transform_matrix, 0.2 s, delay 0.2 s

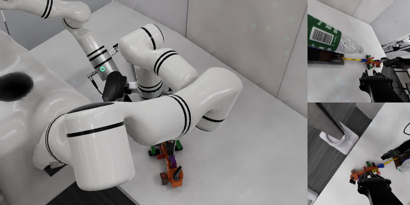R 287 -74 112, 7 -9 -99, 78 62 0, 20. L 315 36 77, -2 -74 -67, -44 -60 67, 22. Camera -194 -531 1012, 47 46 -75, 70 -71 0
right matrix: -0.617 0.784 0.068 0.287 0.780 0.620 -0.086 -0.074 -0.110 0.000 -0.994 0.112; gripper: 0.020
left matrix: 0.898 -0.441 -0.019 0.315 -0.309 -0.598 -0.740 0.036 0.315 0.670 -0.673 0.077; gripper: 0.022

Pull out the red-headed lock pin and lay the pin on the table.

right matrix: -0.843 0.525 0.114 0.282 0.521 0.851 -0.067 -0.077 -0.132 0.003 -0.991 0.083; gripper: 0.022
left matrix: 0.925 -0.379 -0.020 0.314 -0.262 -0.601 -0.755 0.008 0.274 0.703 -0.656 0.062; gripper: 0.023
